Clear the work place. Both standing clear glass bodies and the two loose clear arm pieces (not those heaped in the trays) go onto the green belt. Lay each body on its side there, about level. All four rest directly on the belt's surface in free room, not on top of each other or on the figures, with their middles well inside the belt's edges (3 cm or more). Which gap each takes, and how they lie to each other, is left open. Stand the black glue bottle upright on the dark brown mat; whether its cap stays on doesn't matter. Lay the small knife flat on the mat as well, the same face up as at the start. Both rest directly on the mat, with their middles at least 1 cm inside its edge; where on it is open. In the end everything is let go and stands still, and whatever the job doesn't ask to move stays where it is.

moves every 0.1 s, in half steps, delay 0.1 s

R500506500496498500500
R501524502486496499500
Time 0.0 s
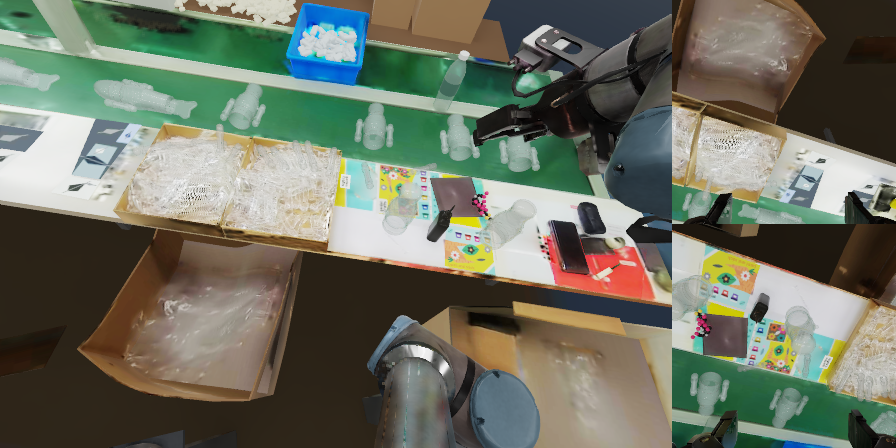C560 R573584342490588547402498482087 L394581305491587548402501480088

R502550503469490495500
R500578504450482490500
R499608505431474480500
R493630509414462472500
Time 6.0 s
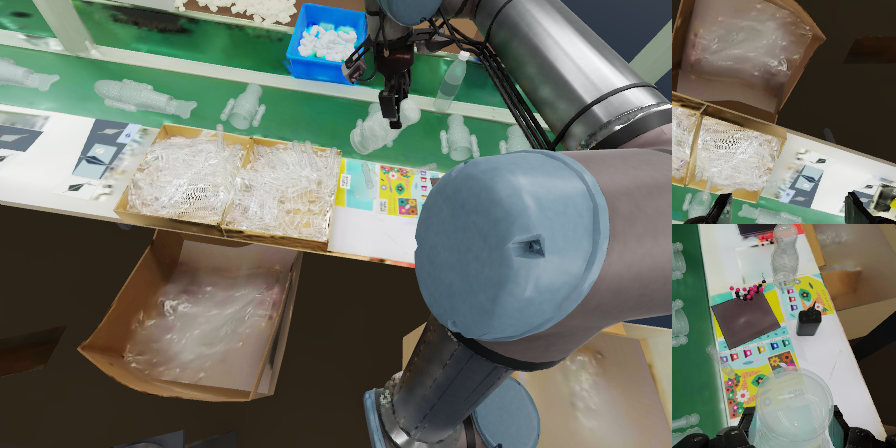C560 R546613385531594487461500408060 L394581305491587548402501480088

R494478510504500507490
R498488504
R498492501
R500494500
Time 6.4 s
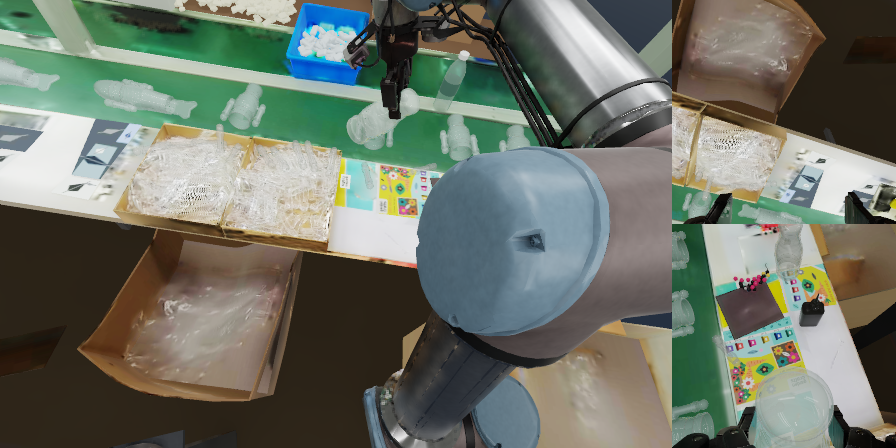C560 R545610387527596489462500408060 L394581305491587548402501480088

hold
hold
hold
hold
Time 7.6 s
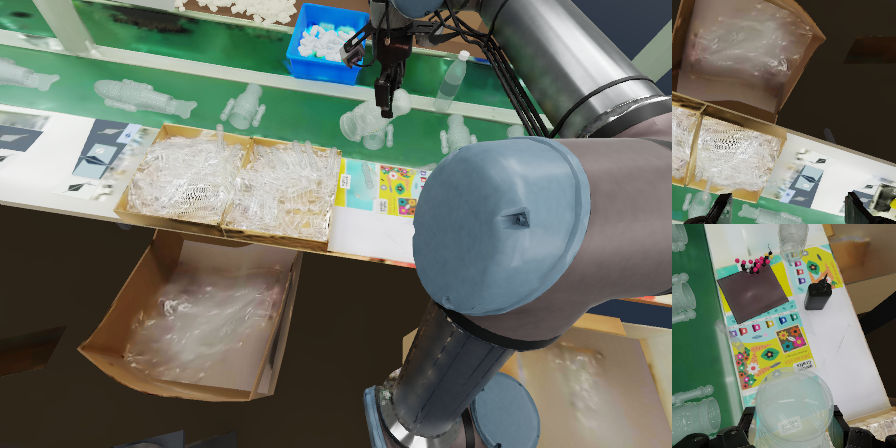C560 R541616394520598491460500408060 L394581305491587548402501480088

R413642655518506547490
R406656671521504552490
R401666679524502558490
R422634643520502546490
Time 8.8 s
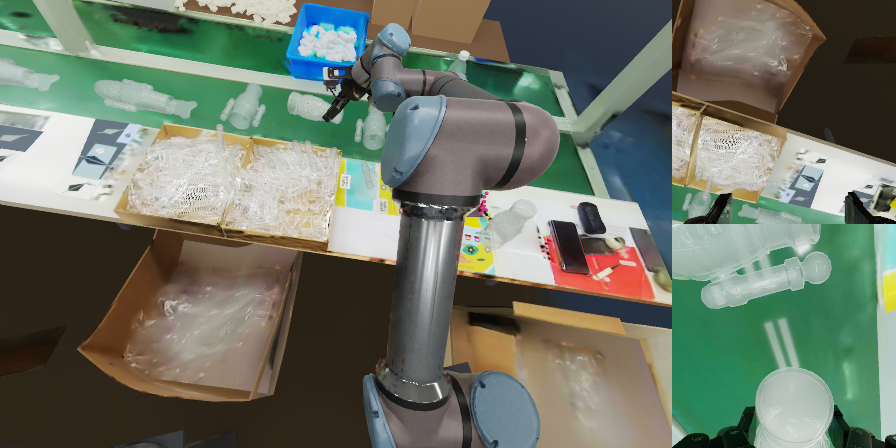C560 R510670449454587519460499408060 L394581305491587548402501480088

R485532525508498514490
R492516514504498507490
R497508506
R498504504
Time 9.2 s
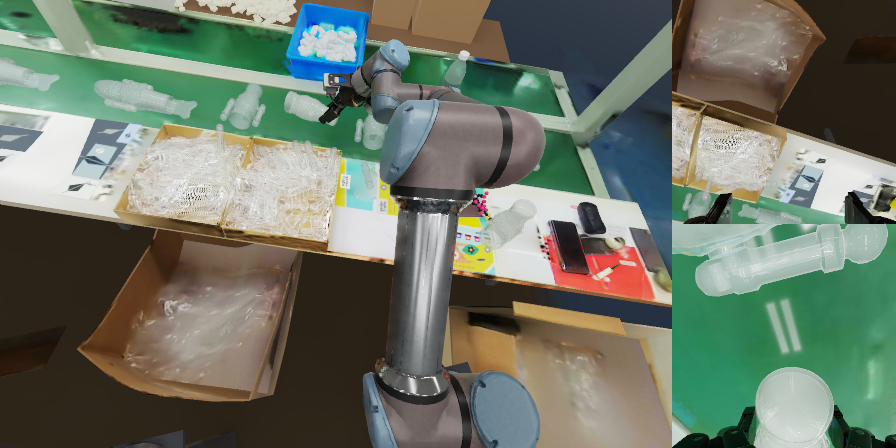C560 R508675453447582522461500408060 L394581305491587548402501480088

R499504503
hold
hold
hold
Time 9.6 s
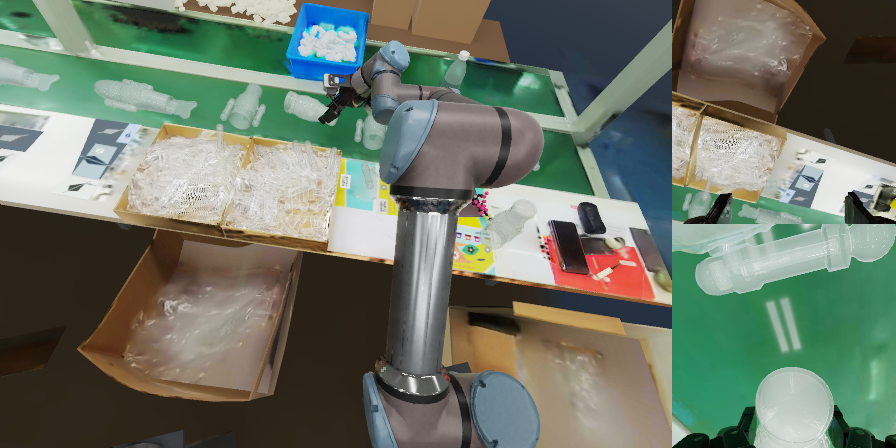C560 R508675453447582522462500408060 L394581305491587548402501480088

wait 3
R500506500
R500512500
R500518500
R500524500
R499522498
R501520497
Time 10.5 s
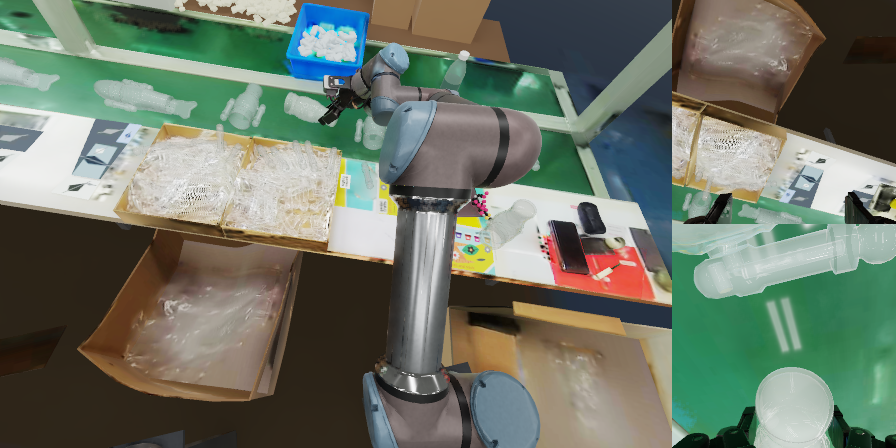C560 R508677454447582522462500408060 L394581305491587548402501480088

R501514497500500500523
R501510497500500500523
R501492497500500500523
R501476497500500500523
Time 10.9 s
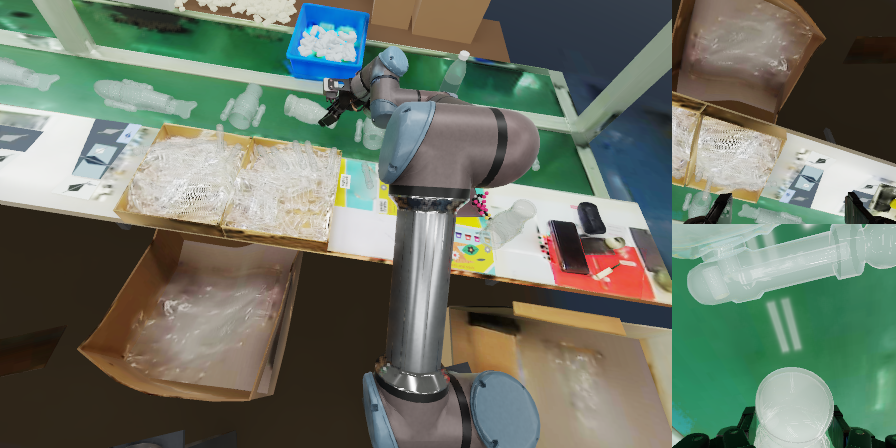C560 R508678454447582522462500408060 L394581305491587548402501480088

R506444494500496496489
R511410491500492493475
R538388478500480484466
R564376463501468474467
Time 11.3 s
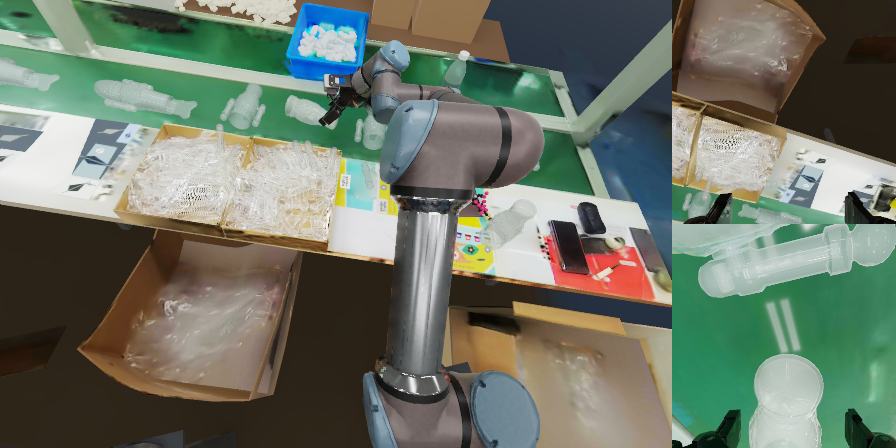C560 R508674453448583521463500407079 L394581305491587548402501480088

R589376446500460465475
R606378436500452461490
R616380430499450459500
R592408444500460468500
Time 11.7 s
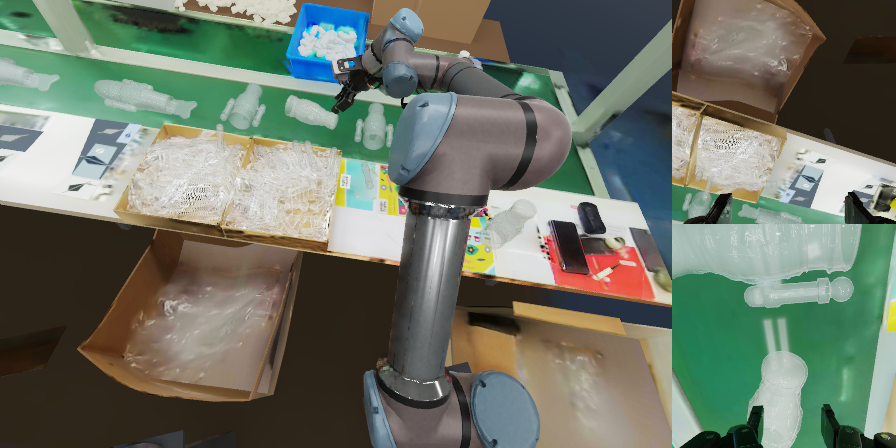C560 R516661449454588515475504403049 L394581305491587548402501480088

R596408442500460468500
R589416446501462469500
R587418447500462468500
R566436459499470475500
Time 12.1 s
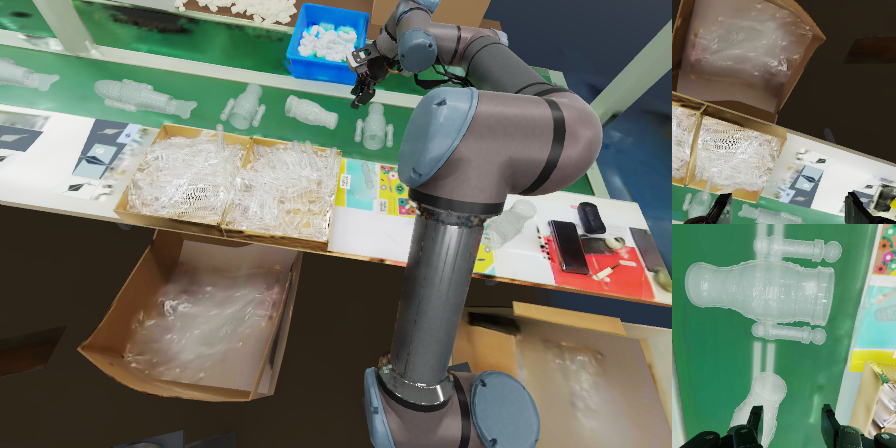C560 R529649441467594507496506400049 L394581305491587548402501480088

R546456471500480484500
R525474483501488490500
R513484490500494496500
R507490496
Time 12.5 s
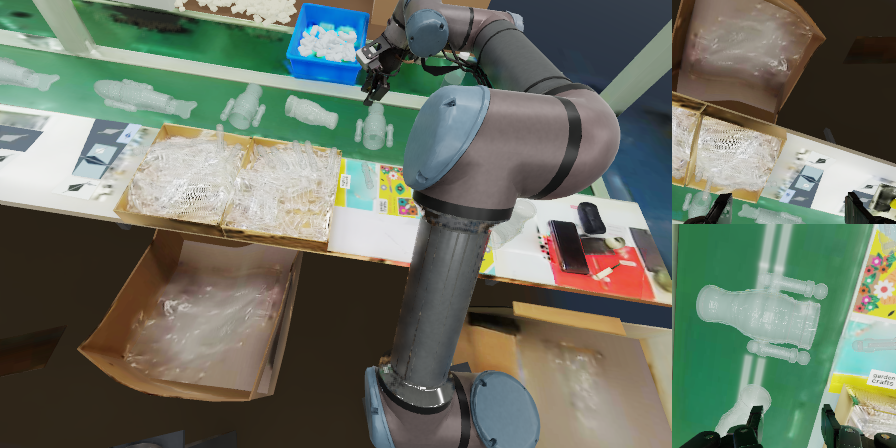C560 R536643437474597504507506400049 L394581305491587548402501480088

R502494496
R502494499
hold
hold
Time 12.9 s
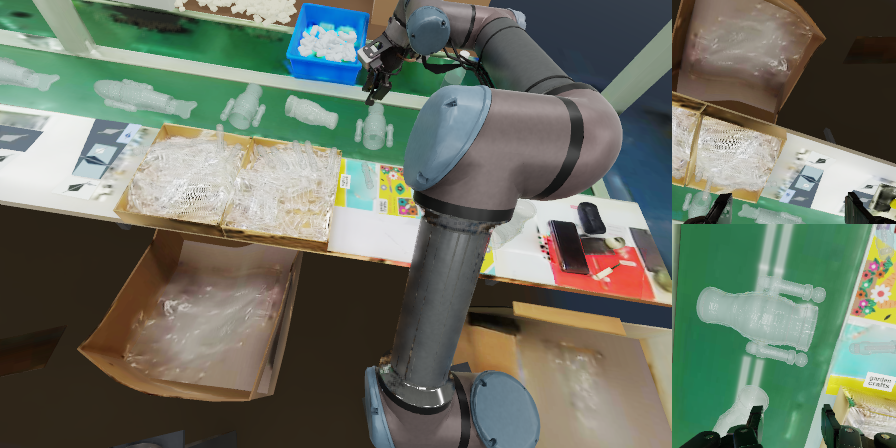C560 R536642436475597503508505400049 L394581305491587548402501480088

hold
R512512497501498497500
R552540486502492492500
R605578466504482484500
R663620437505472476500
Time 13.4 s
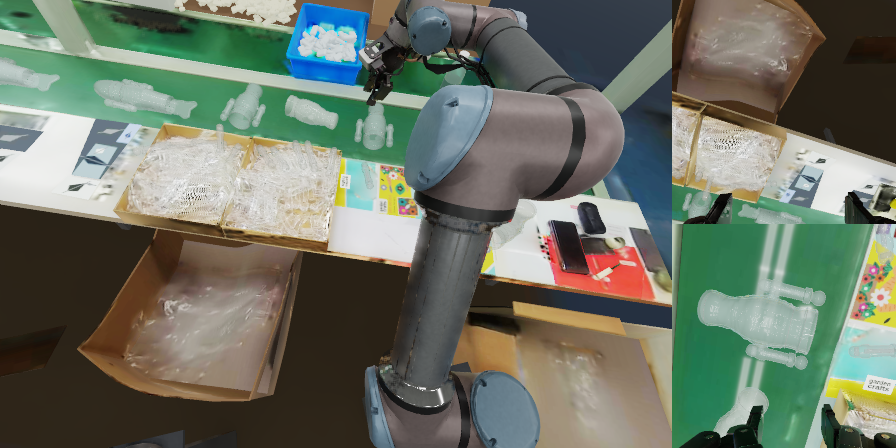C560 R538643436476597504509506401049 L394581305491587548402501480088

R706648405503464470500
R671624416502470476500
R678630393500468472500
R672626378497468472500
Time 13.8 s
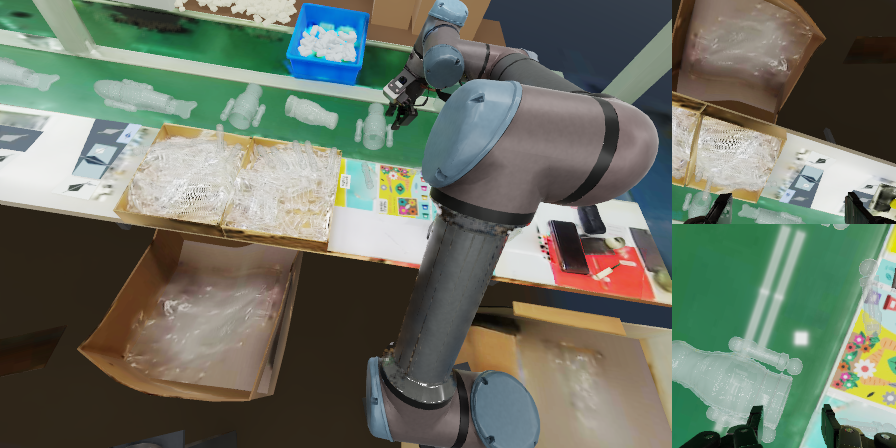C560 R559658428486599503522506403049 L394581305491587548402501480088

R663618370495468473500
R634598384496472477500
R591568414496480486500
R554542445498488492500
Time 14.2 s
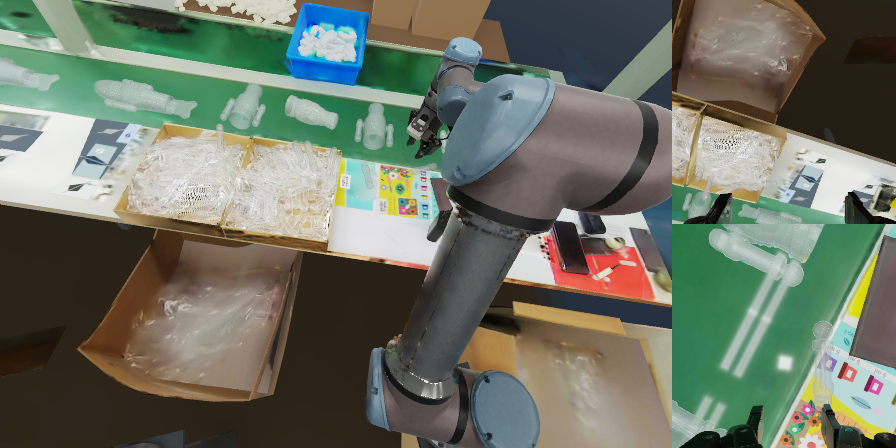C560 R578671414497600501534502406049 L394581305491587548402501480088

R527522470498494497500
R512512486
R505506493
R502504496
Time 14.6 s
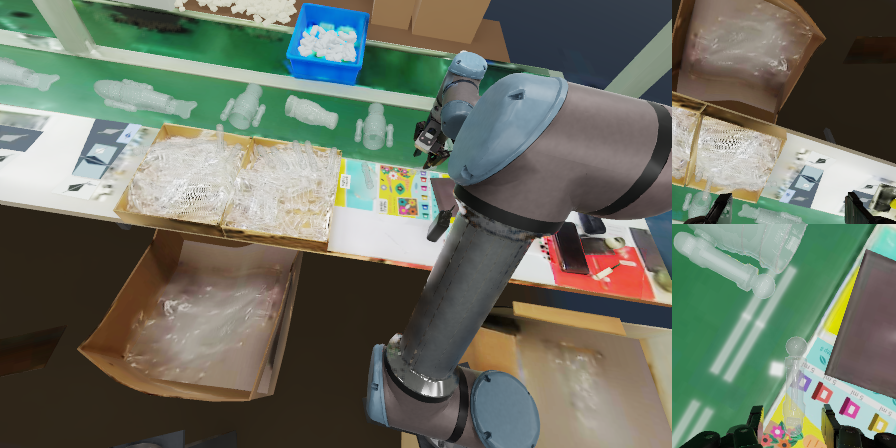C560 R583675409499600500538500408050 L394581305491587548402501480088

R501504497
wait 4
R500510500500502500500
R500518500500506500500
R500528500500506500500
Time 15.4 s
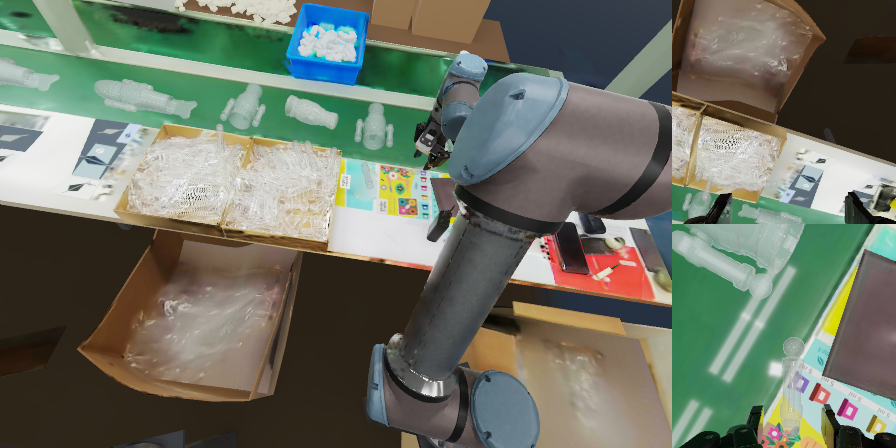C560 R584675409500600500538500408050 L394581305491587548402501480088

R499536498500506500500
R500540500
R500540500
R500538500
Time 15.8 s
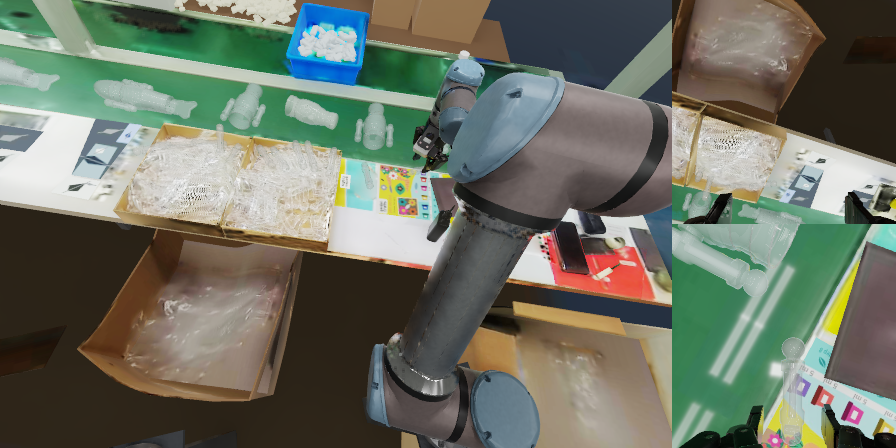C560 R584679409500600500536500407050 L394581305491587548402501480088

R500536500
R499528498
R499522498
R499516498500502500460
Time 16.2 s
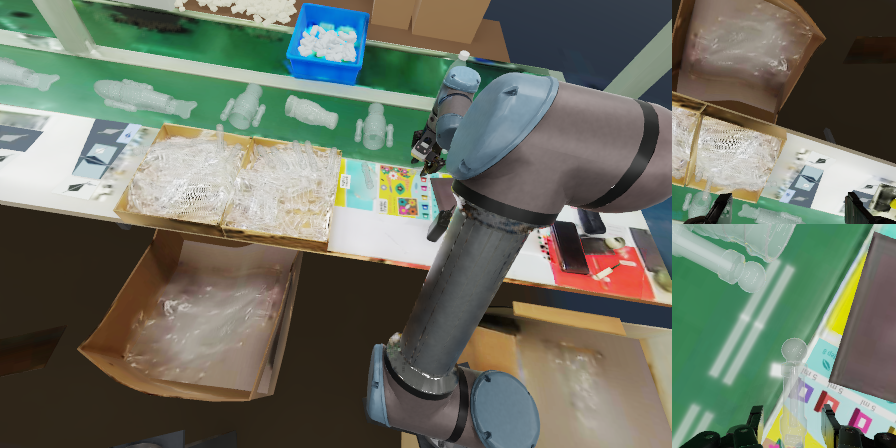C560 R584683409500600500535501407050 L394581305491587548402501480088

R500510500500502500460
R500508500500500500460
R500504500
R500504500500500500460
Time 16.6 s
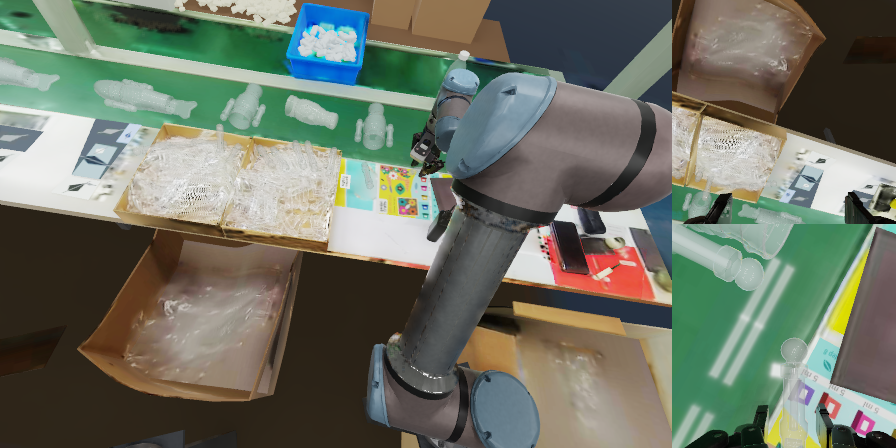C560 R584684409500600501535501406034 L394581305491587548402501480088

R500502500498500501473
R498492501498500501478
R498482501498500501478
R495462512498506501478
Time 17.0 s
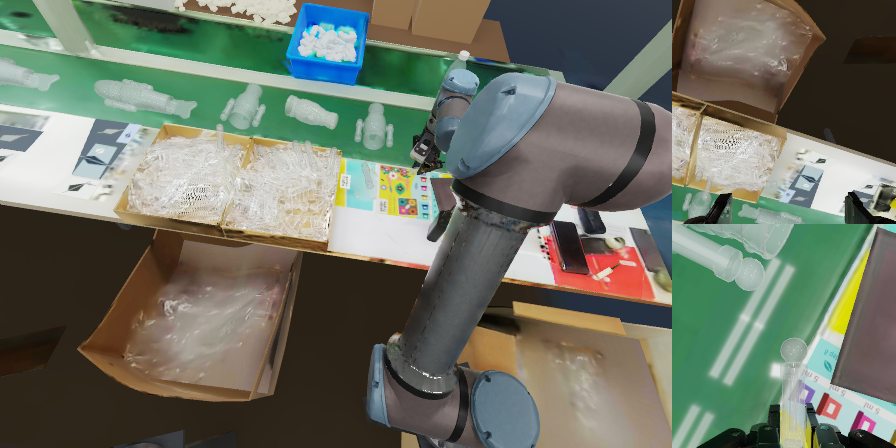C560 R584684409500600500535500406022 L394581305491587548402501480088

R493440527500514500490
R489430541502522499490
R485428550502530499490
R488444542502524499490
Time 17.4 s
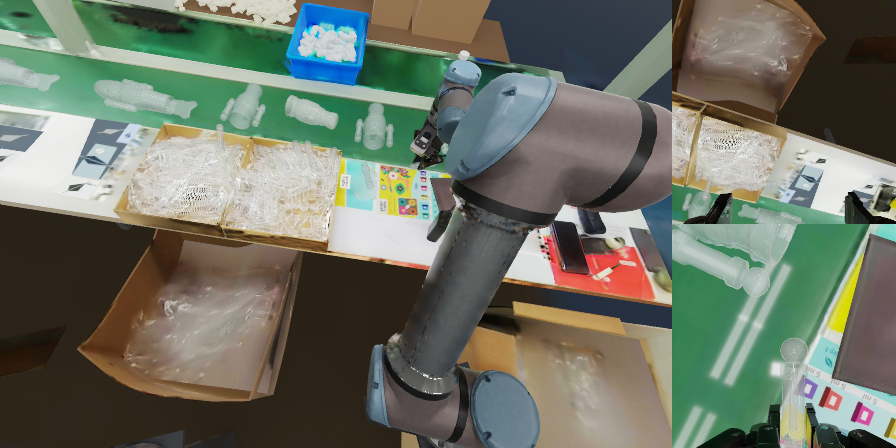C560 R583679411499600500531500405022 L394581305491587548402501480088

R490460531502518499490
R495476519500510500490
R496488509
R499492505
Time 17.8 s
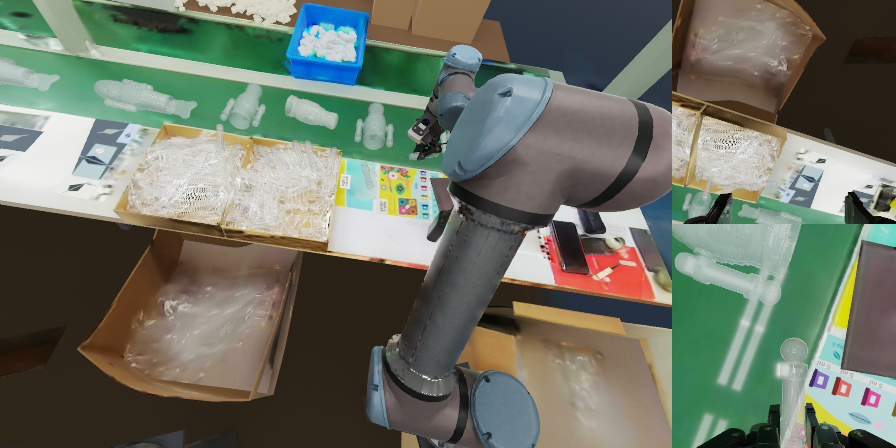C560 R582674415500600500522500403022 L394581305491587548402501480088

R499496503
hold
hold
hold
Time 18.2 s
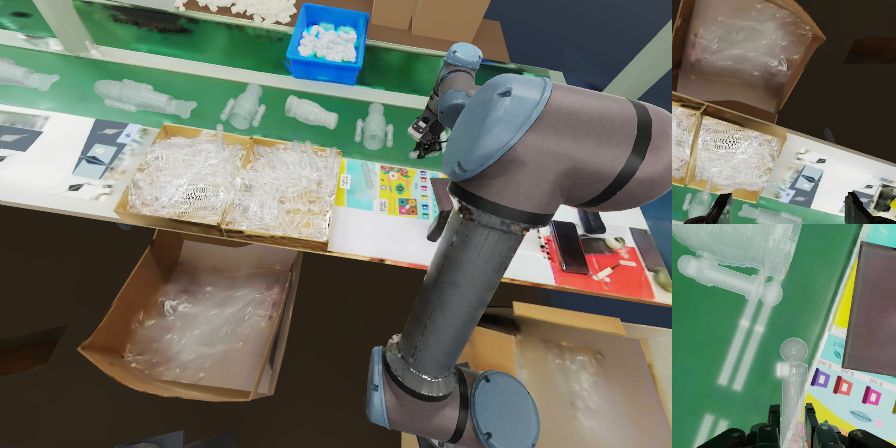C560 R582673416500600500522500402022 L394581305491587548402501480088

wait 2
R494514522500506500490
R483542561500514500490
R478556580500520500490
R479550570500518500490
R485536550500512500490
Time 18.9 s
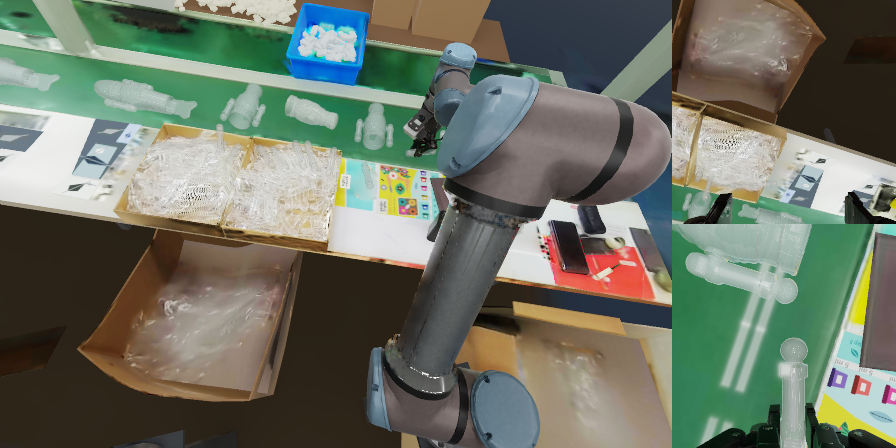C560 R580677421500600500517500402022 L394581305491587548402501480088

R491522528500508500490
R496512514
R499506505
hold
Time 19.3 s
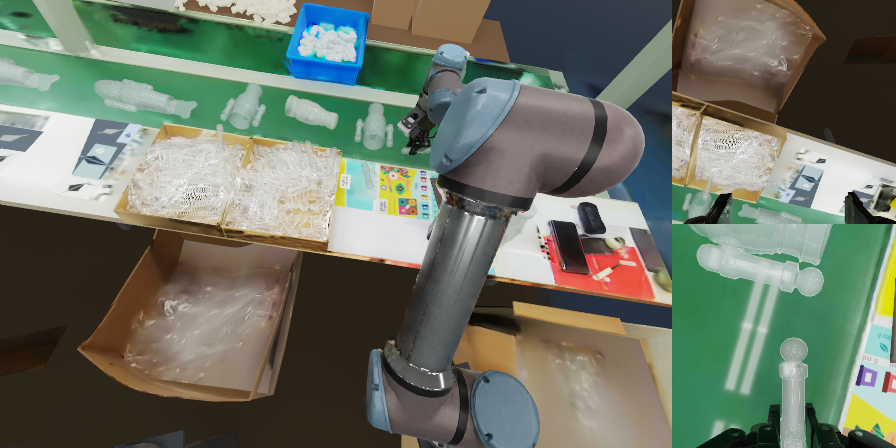C560 R579680425500600500513500401022 L394581305491587548402501480088

hold
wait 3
R500506500
R500516500
R500522500
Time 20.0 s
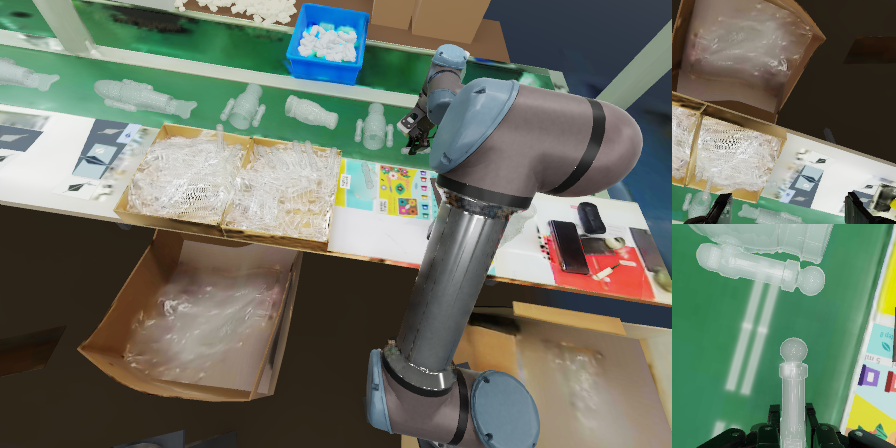C560 R579681426500600500513500401022 L394581305491587548402501480088

R499528498
R499524498
R499520498
R499514498500500500518
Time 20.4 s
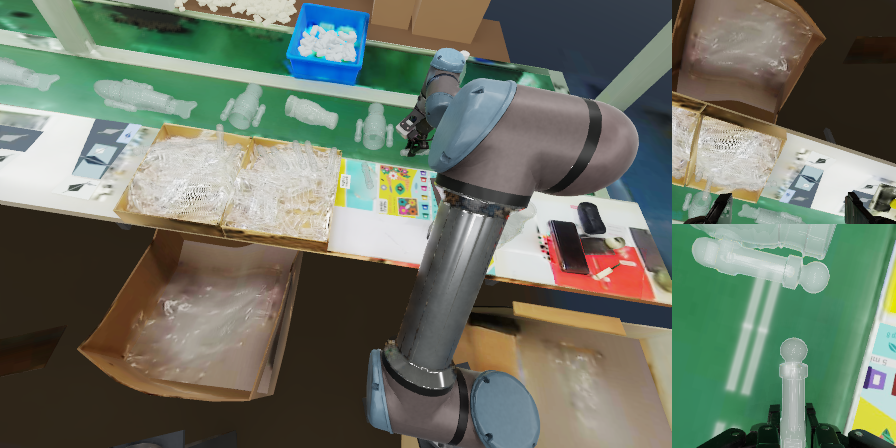C560 R579683426500600500513500401022 L394581305491587548402501480088

R501510497500500500518
R501496497500500500518
R501482497500500500518
R501452495496506493540
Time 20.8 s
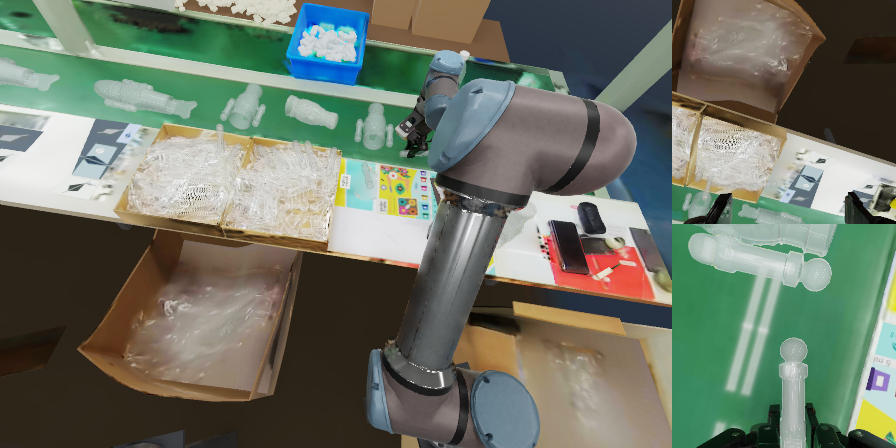C560 R579684426500600500513500401029 L394581305491587548402501480088

R503424494494514485540
R504404495491522477540
R506396494488528472540
R504418495490524476539
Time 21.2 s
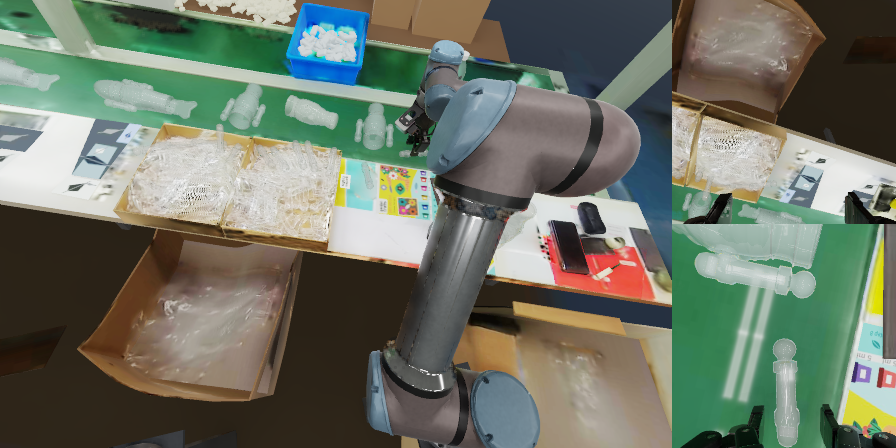C560 R579677425504600498508497400055 L394581305491587548402501480088

R504442495493516483525
R503464498497510490510
R502480499499504494507
R502488499
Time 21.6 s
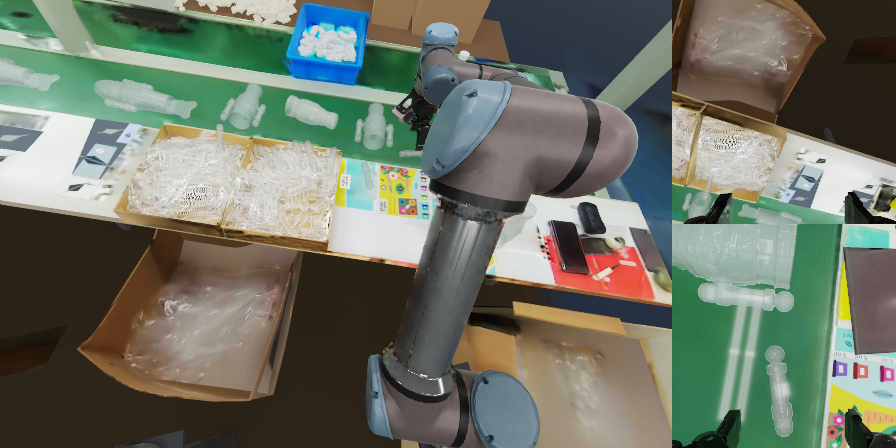C560 R579670425512599494499494400085 L394581305491587548402501480088

R500492500
R500494500
hold
hold
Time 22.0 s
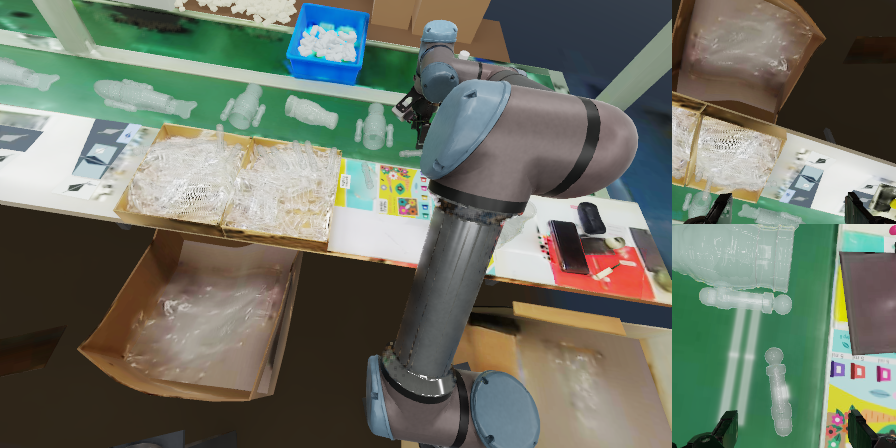C560 R580669425513599493499494400087 L394581305491587548402501480088

hold
R506502494498504501500
R523500475495512496500
R545496446488524488500
R573490411481538479500
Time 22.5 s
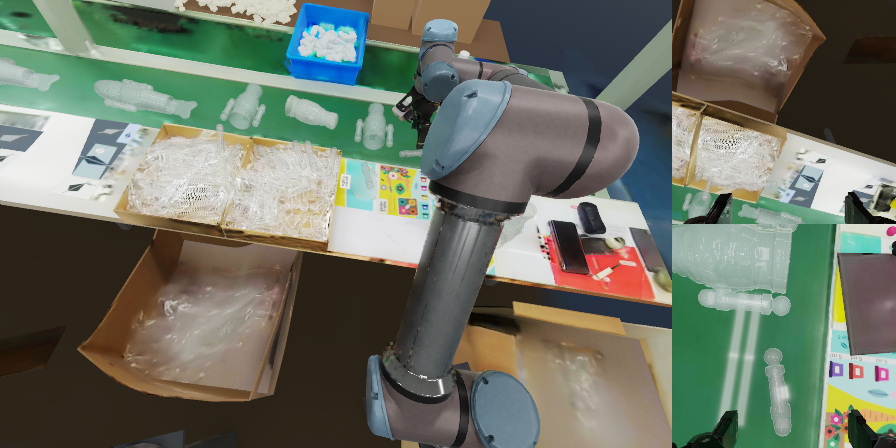C560 R580668424514599493497493400087 L394581305491587548402501480088

R599480372473552470500
R620470341470562460500
R635456314466570450500
R644442295464574442500
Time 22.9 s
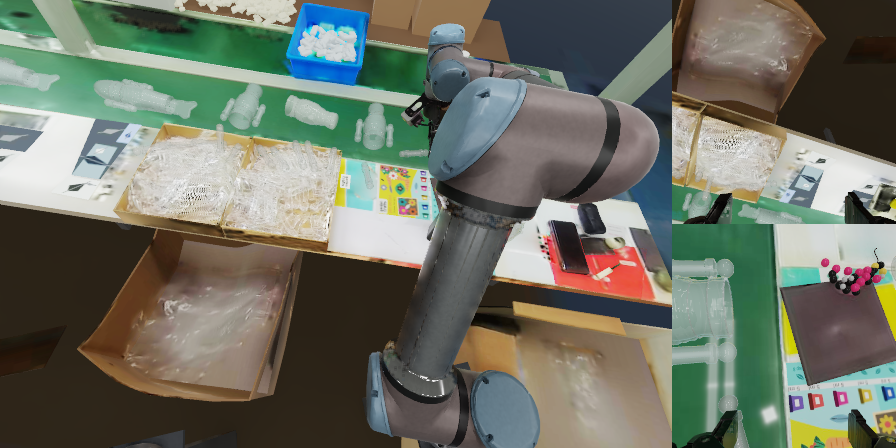C560 R591666411522595480477485404087 L394581305491587548402501480088

R646430282464574435500
R610442331472556449500
R605434332476552447500
R601428336477546444500
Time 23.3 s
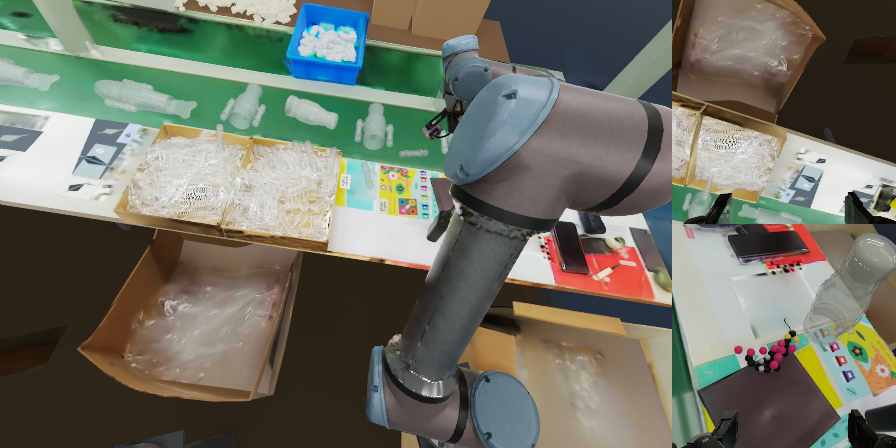C560 R607659387535584458446482418087 L394581305491587548402501480088

R601420332477544441500
R597418337478540439500
R587422352481534444500
R570432378483526452500
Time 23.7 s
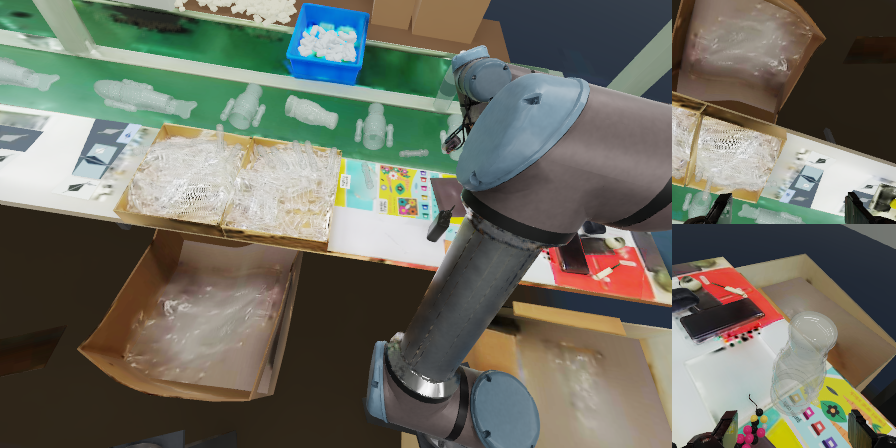C560 R619649368544570444428490431087 L394581305491587548402501480088

R551450410489518465500
R533468441491512477500
R519482466495506487500
R510492482497504495500
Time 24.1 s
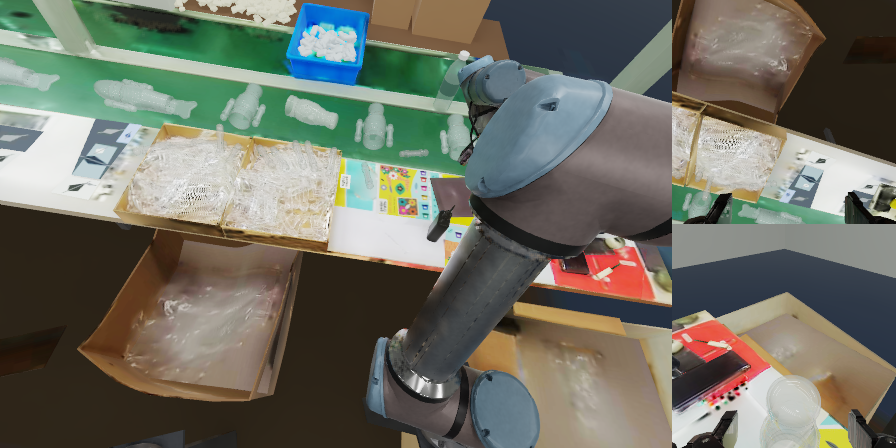C560 R626642356549559436421499438087 L394581305491587548402501480088

R506498490
R501500495
R501502497
hold
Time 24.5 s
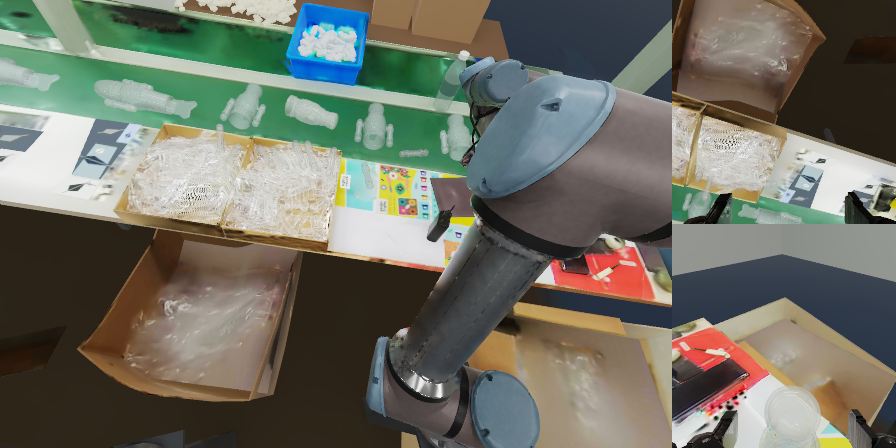C560 R627641354550558435421500439087 L394581305491587548402501480088

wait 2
R502510496
R505520493
R507528489
R511532487
R511534487
R512536486
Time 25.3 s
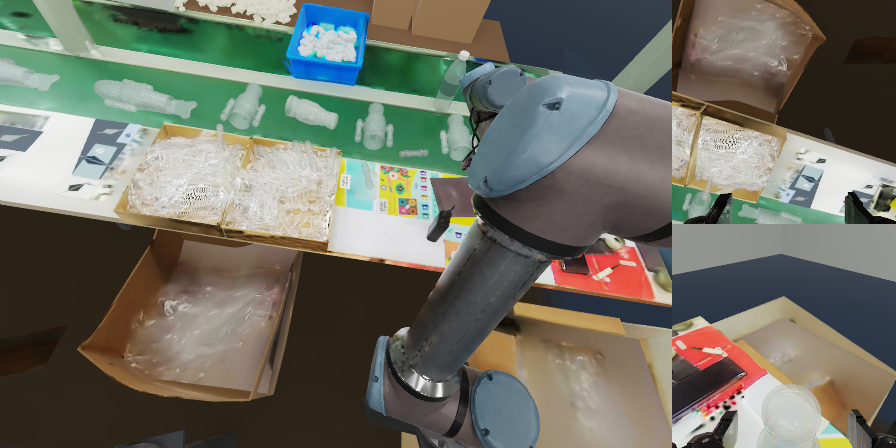C560 R628644353549558435420499439087 L394581305491587548402501480088

R511536487
R511538487
R511538487
R512538488
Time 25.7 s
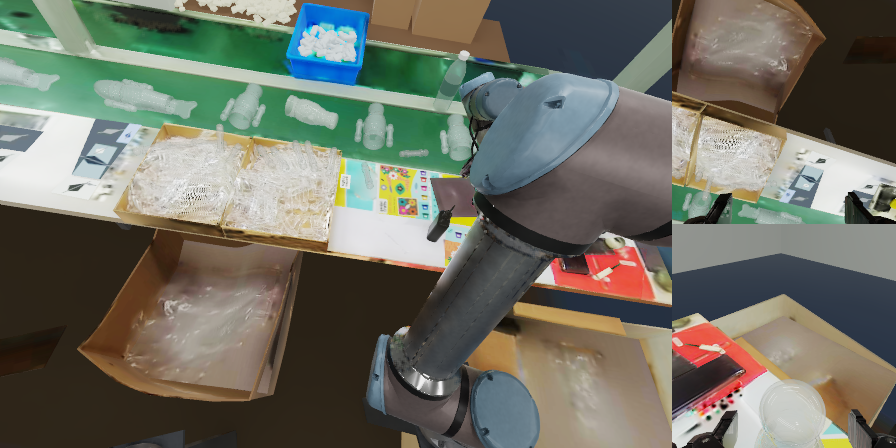C560 R629648351549558435420499439087 L394581305491587548402501480088

R512534488
R510532489
R509524492499500498460
R506520494499500498460
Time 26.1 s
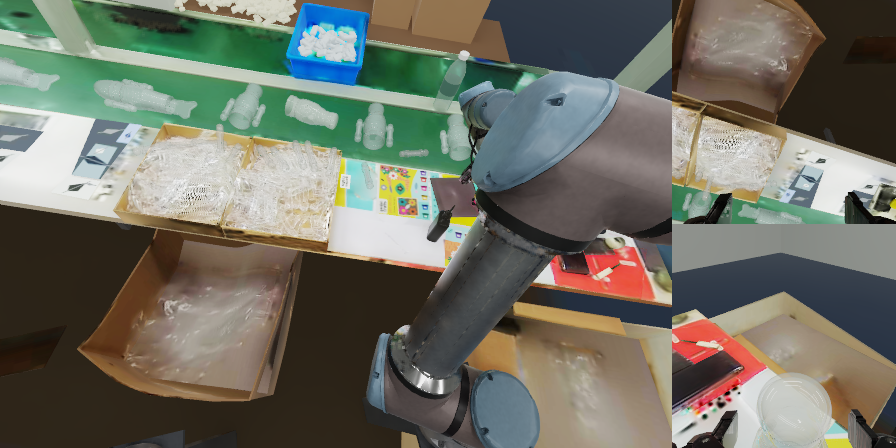C560 R630653349549558435420499439087 L394581305491587548402501480088

R505512497499500498460
R503508498
R502504499502498499460
R500502500502498499460
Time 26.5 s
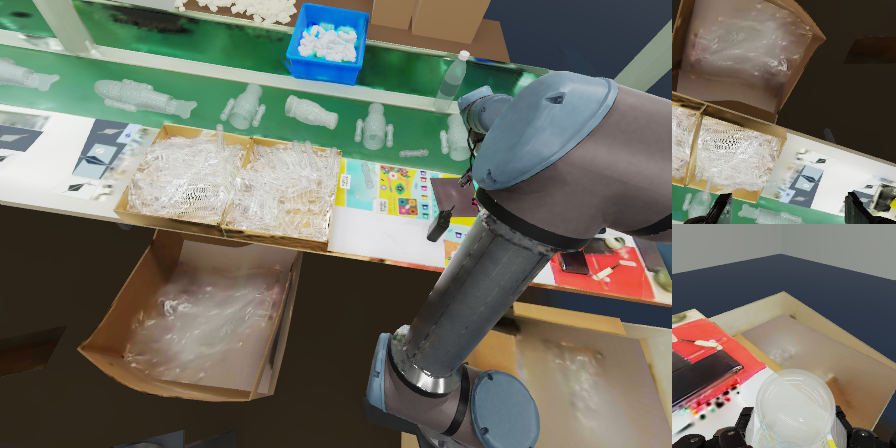C560 R631654349550557435420500439063 L394581305491587548402501480088

R501492502500500500460
R502480503500500500460
R512458512508502502460
R522436522516506504490
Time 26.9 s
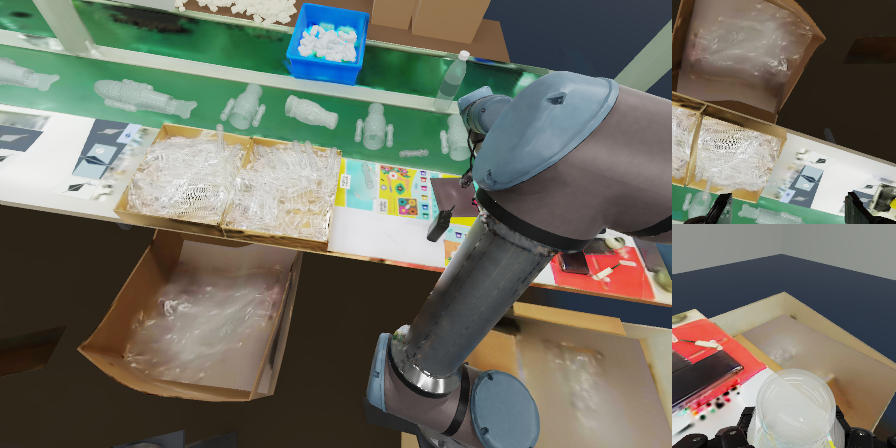C560 R631654349550557435421500439062 L394581305491587548402501480088

R538420538530510508490
R553412550541516511490
R564408562552520514490
R573406569557522515490
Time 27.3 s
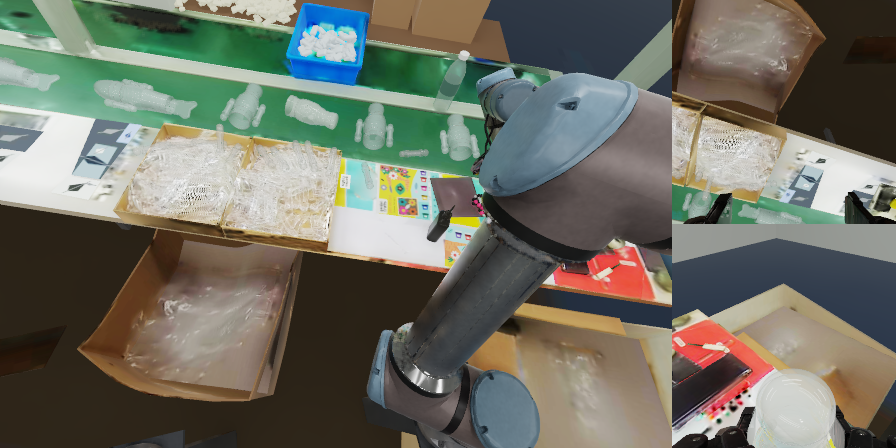C560 R635646352545565439418503443062 L394581305491587548402501480088

R577406573560522516490
R578406575562524515490
R581406575562524515490
R582404577564524514490
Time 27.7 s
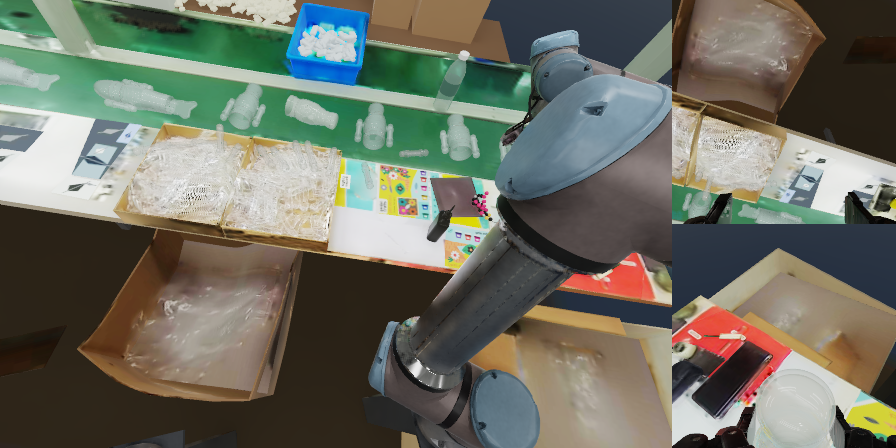C560 R644635360535581453412510453062 L394581305491587548402501480088

R582404577565524515490
R582404577565524515490
R582404577565524515490
R582402577562524515490
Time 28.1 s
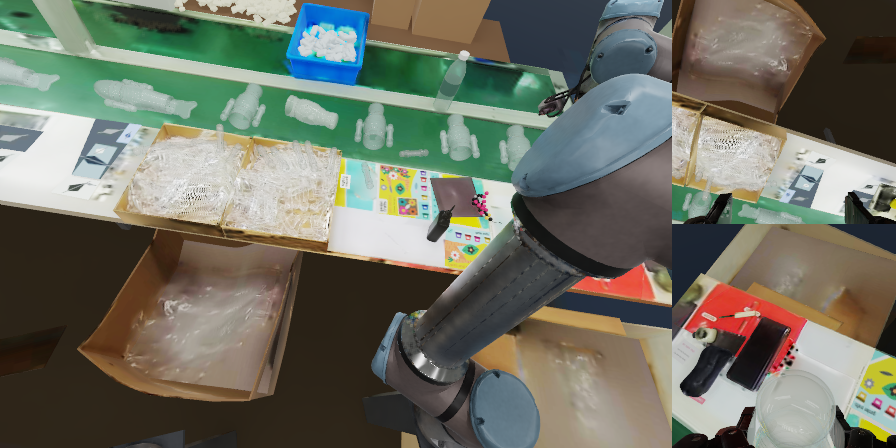C560 R653625369525593473407515466062 L394581305491587548402501480088

R582402577562524515490
R582402577562524515490
R582402577562524515490
R582400577564524514490
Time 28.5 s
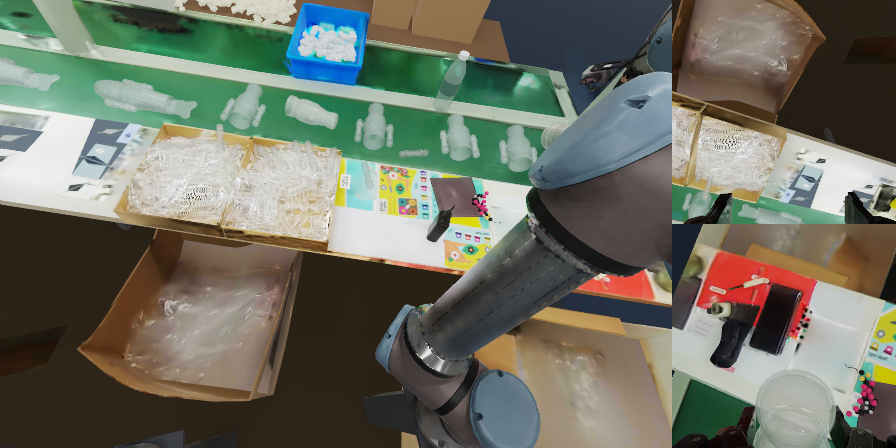C560 R663614378517599495403515480062 L394581305491587548402501480088

R575408572559522514490
R568416565556520513490
R551440547541514511490
R534460531527510507490
